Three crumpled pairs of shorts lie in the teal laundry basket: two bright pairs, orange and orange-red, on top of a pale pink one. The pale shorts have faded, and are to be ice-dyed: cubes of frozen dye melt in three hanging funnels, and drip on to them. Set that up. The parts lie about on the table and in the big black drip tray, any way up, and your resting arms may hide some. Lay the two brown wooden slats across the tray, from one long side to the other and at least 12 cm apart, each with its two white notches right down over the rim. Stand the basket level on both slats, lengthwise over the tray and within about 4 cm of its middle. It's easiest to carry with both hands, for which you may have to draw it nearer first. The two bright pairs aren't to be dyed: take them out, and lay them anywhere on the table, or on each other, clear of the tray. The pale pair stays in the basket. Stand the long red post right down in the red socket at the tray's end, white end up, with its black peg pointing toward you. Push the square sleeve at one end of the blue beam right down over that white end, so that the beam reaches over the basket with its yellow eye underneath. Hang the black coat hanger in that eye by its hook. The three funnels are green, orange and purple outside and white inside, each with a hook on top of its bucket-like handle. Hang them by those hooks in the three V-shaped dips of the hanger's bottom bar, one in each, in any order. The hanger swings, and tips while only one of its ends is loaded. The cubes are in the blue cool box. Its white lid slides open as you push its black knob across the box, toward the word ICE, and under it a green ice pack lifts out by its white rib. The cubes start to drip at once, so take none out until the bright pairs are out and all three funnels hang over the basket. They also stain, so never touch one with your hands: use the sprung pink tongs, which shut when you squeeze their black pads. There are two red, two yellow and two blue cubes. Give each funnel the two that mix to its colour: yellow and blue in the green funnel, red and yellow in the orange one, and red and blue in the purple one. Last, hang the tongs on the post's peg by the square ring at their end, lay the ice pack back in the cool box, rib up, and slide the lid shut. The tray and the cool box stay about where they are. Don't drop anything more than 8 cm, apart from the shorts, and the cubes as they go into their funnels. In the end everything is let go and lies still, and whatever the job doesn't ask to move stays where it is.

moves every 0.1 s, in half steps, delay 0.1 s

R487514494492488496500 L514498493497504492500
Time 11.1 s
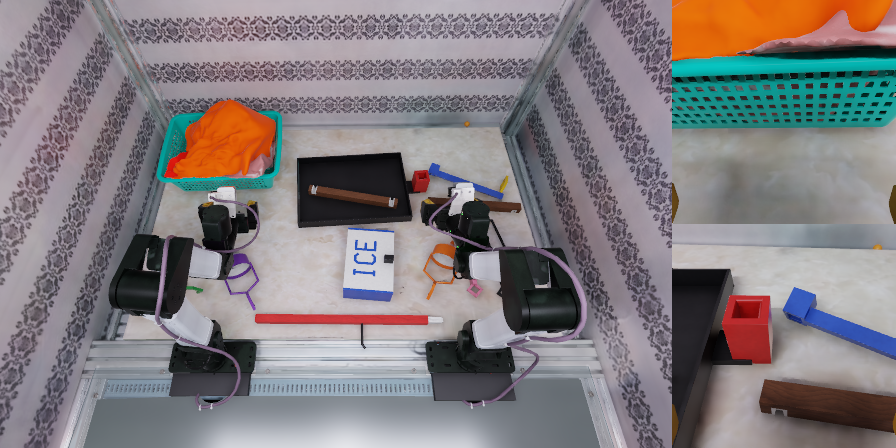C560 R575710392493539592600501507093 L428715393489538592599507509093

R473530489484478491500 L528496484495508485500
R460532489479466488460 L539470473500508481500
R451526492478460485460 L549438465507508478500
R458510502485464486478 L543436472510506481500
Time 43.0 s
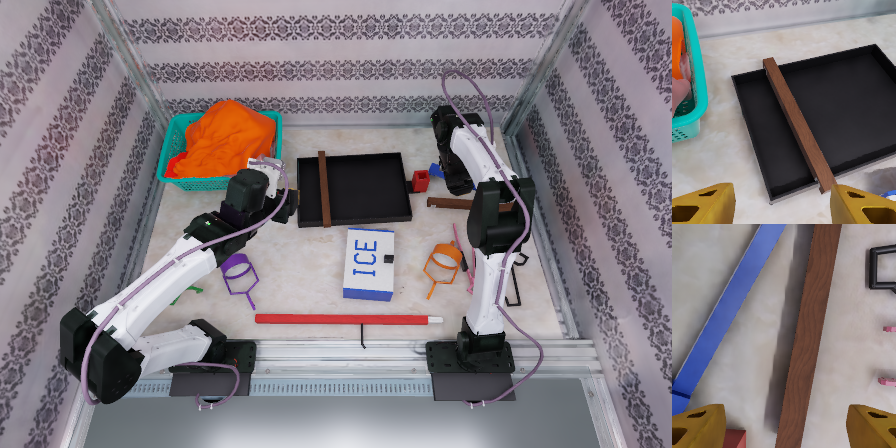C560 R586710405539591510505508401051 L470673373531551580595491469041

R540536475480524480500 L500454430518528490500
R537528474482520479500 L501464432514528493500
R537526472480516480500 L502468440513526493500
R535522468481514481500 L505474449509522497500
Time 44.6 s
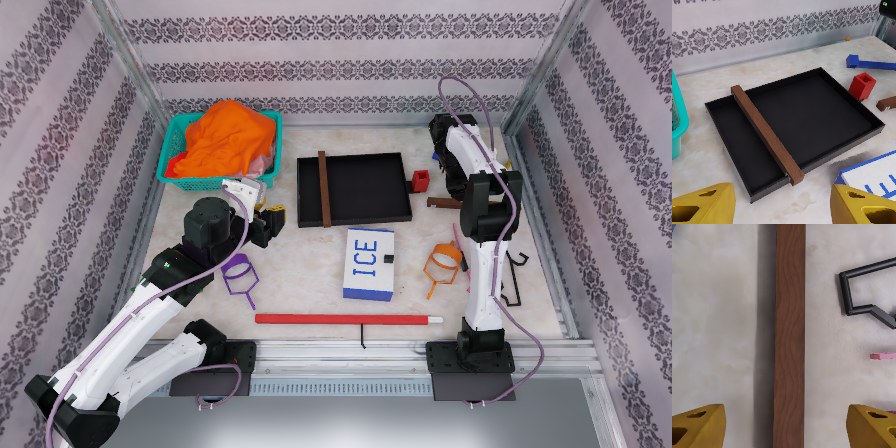C560 R592715403549587496493500400051 L468665359547538580588489453041

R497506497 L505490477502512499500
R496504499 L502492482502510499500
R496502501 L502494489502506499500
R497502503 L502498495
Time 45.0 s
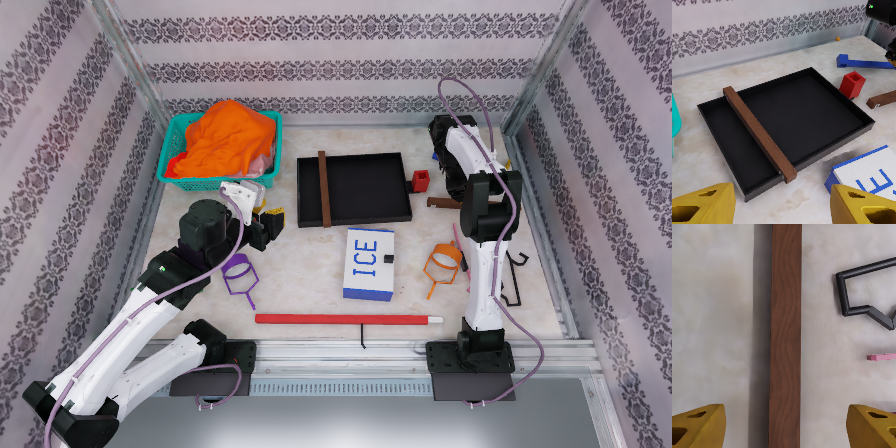C560 R592716402549587495493499400051 L468664357551537578586489449041

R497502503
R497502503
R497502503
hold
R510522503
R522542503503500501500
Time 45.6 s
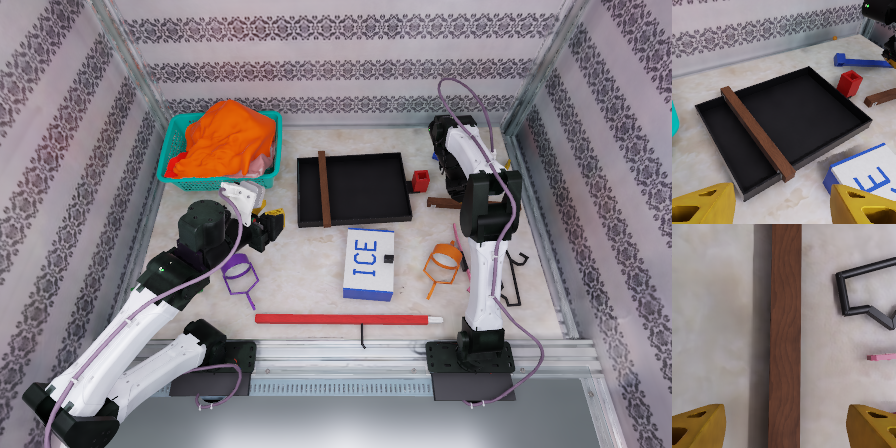C560 R592716402549587495493498400051 L468664356551537577585489449041

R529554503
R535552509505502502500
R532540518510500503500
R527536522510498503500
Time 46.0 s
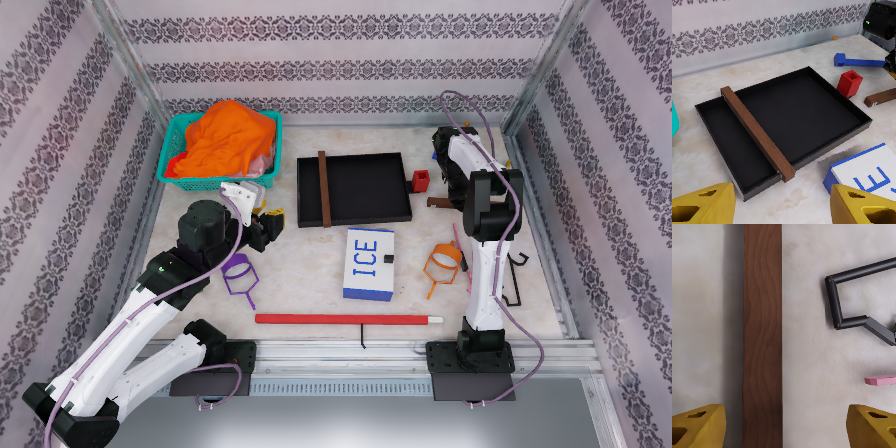C560 R596724399549587491490495401051 L468664356551537577585489449041

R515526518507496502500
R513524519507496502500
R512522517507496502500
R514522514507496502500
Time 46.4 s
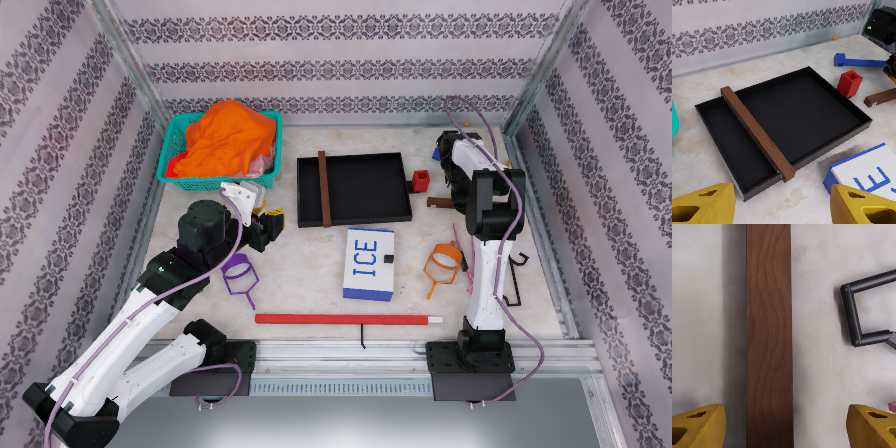C560 R599729399549587492490496401051 L468664356551537577585489449041

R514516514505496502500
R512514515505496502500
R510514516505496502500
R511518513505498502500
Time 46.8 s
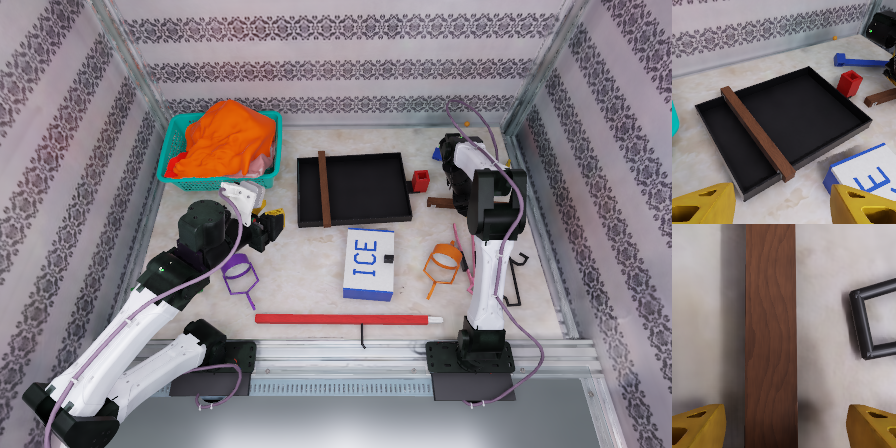C560 R601731400549587493491497400051 L468664356551537577585489449041

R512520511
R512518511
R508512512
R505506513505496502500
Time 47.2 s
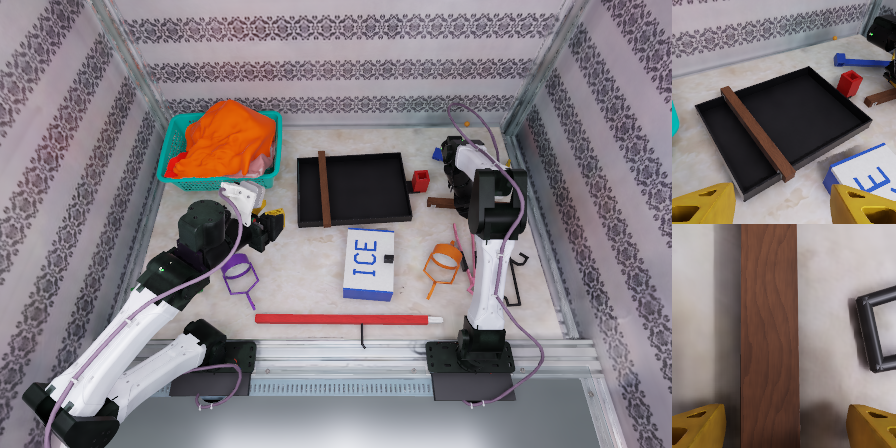C560 R602734399549587493490497401051 L468664356551537577585489449041

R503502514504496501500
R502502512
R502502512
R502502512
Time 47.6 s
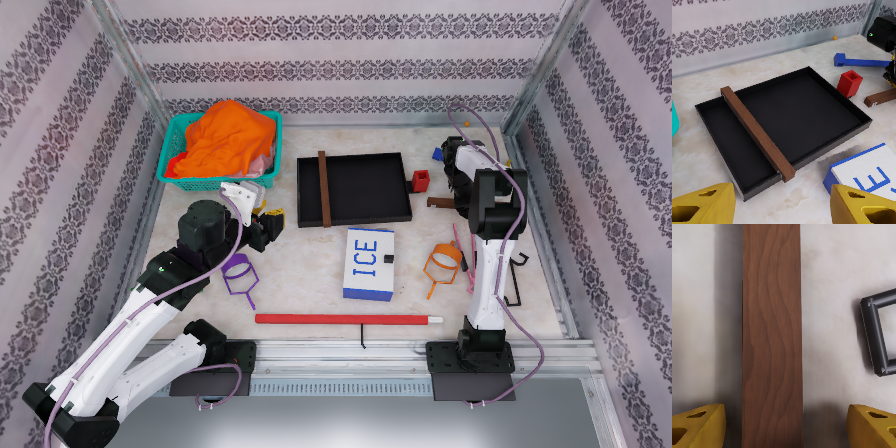C560 R602734400549587493491498400051 L468664356551537577585489449041

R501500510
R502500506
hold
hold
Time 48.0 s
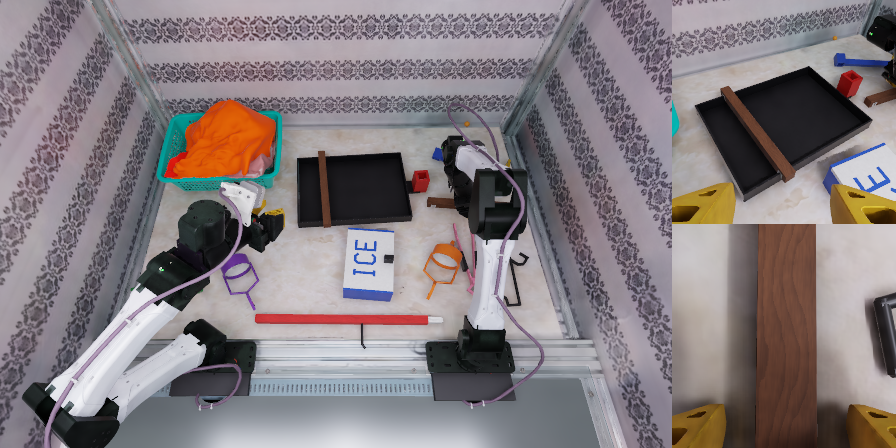C560 R602734401549587495492499400051 L468664356551537577585489449041

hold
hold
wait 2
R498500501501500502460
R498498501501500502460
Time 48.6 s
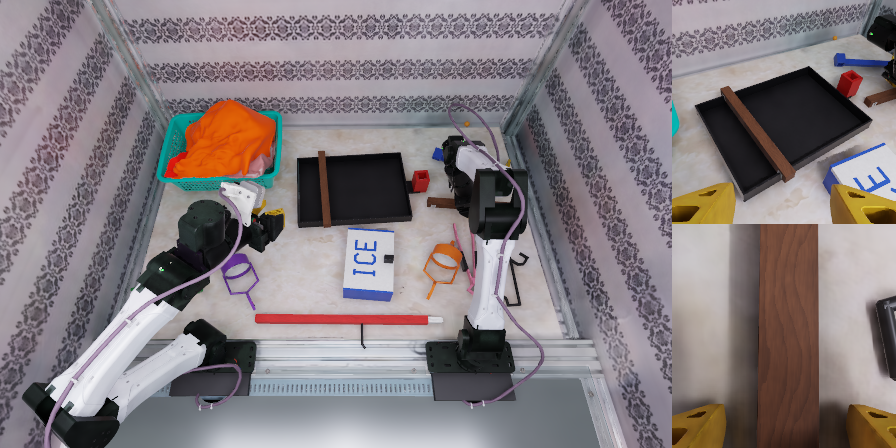C560 R602735401549587495492499400033 L468664356551537577585489449041

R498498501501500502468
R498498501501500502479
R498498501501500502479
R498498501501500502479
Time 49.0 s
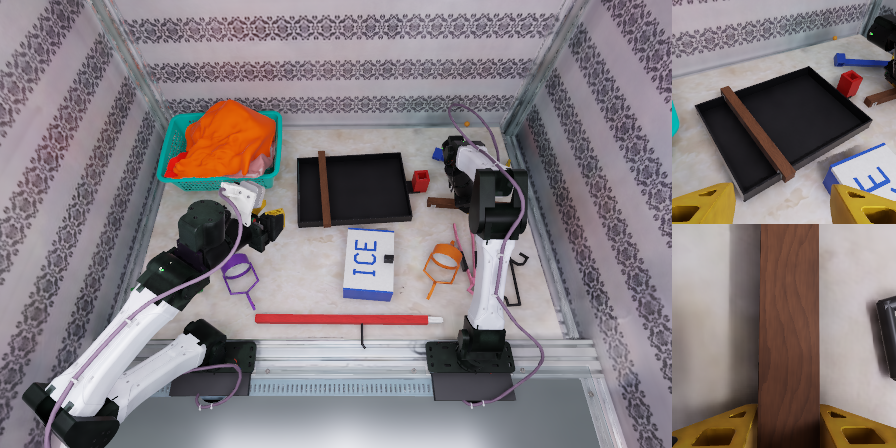C560 R603735401549587495492499400022 L468664356551537577585489449041

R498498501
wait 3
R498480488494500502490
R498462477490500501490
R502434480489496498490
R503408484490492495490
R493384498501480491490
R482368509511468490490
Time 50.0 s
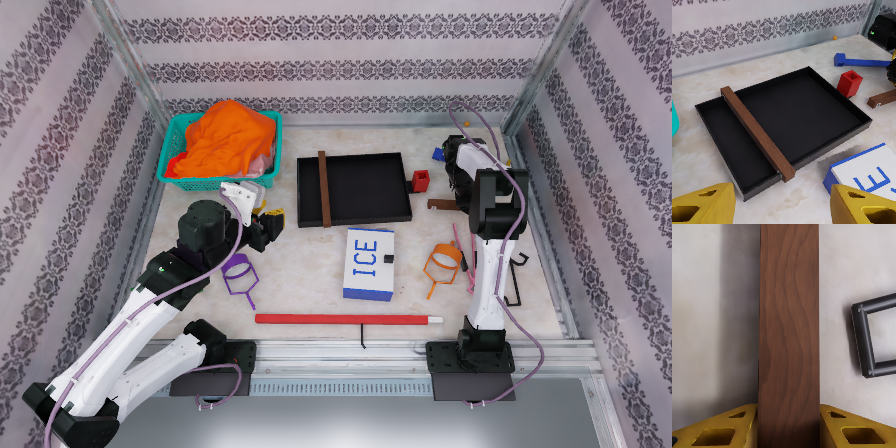C560 R602731399548587491495492400022 L468664356551537577585489449041

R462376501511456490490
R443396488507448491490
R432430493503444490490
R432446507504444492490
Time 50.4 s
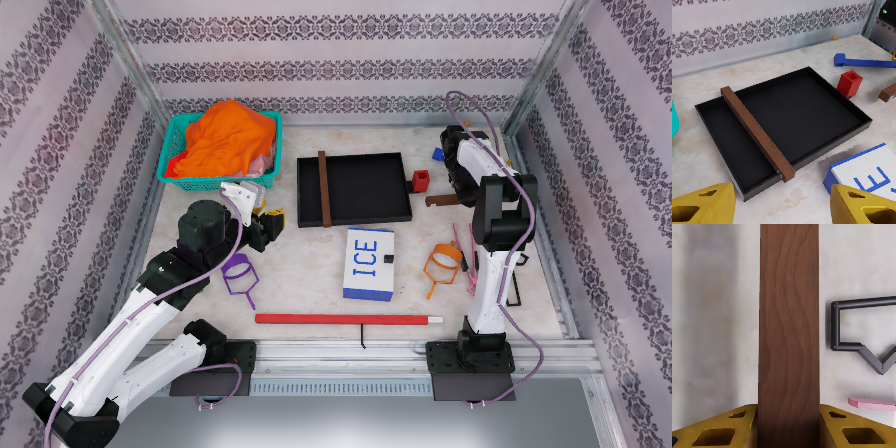C560 R596719397548588502514494401022 L468664356551537578585489449041

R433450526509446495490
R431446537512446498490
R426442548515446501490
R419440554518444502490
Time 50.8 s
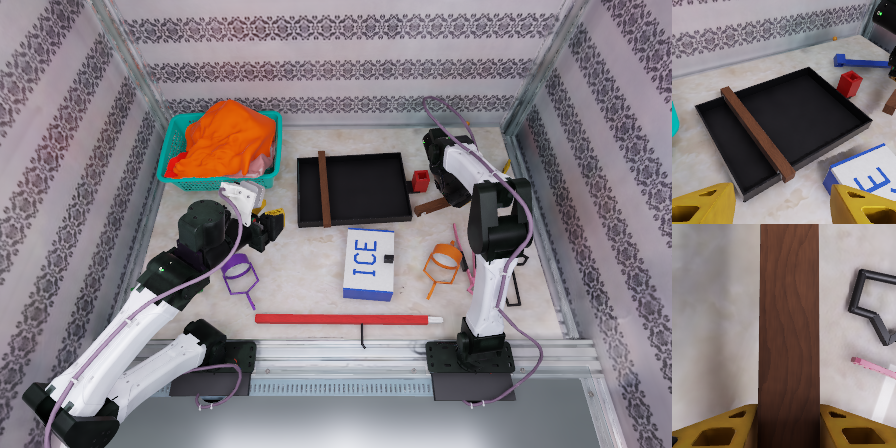C560 R584717398545588513543492410022 L468664356551537578585489449041

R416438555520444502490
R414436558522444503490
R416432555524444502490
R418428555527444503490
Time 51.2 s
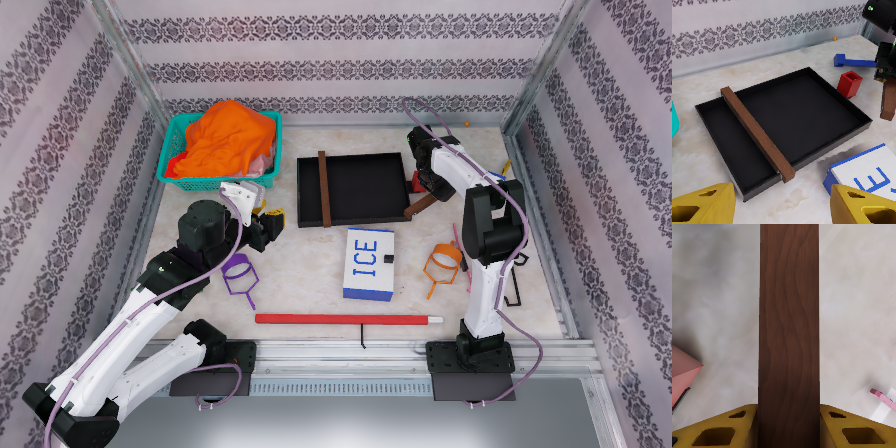C560 R573715403538589525566493425022 L468664356551537578585489449041

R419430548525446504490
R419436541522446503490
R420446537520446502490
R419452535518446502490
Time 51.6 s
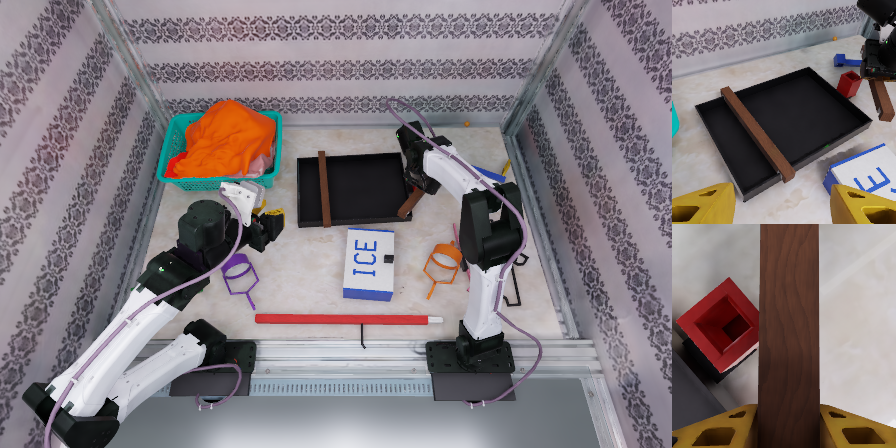C560 R562713407528589536583496445022 L468664356551537578585489449041

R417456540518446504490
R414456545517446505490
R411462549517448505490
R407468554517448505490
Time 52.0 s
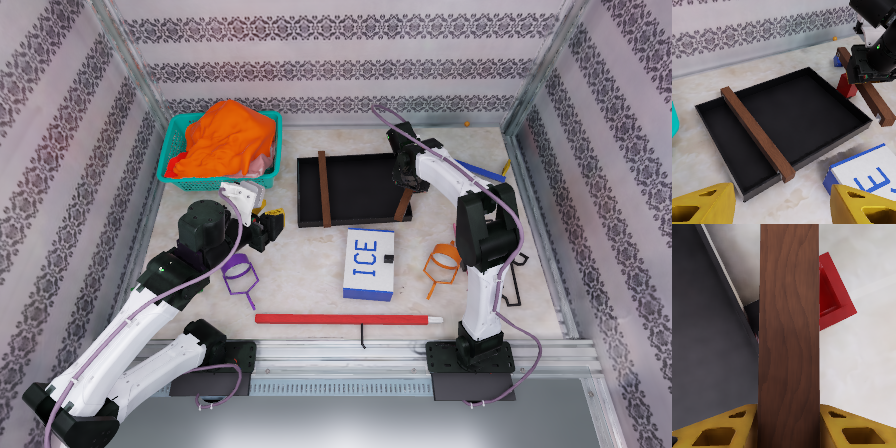C560 R554713408519590539594496465022 L468664356551537578585489449041

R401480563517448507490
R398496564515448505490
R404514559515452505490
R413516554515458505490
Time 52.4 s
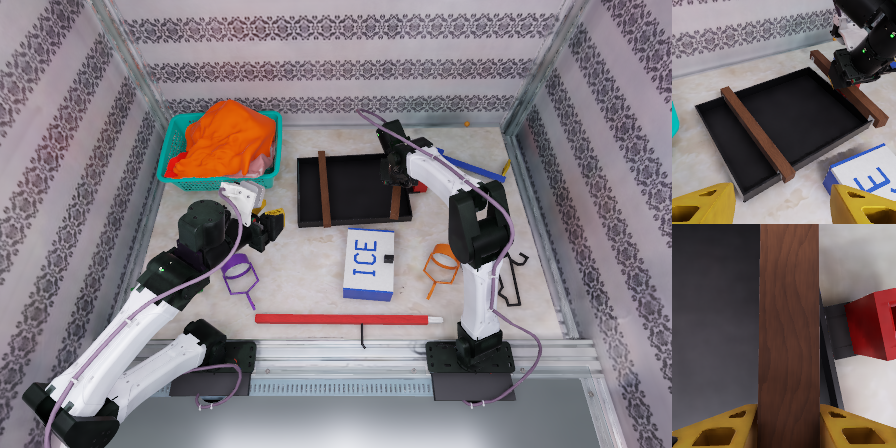C560 R543715412508591542599497489022 L468664356551537578585489449041

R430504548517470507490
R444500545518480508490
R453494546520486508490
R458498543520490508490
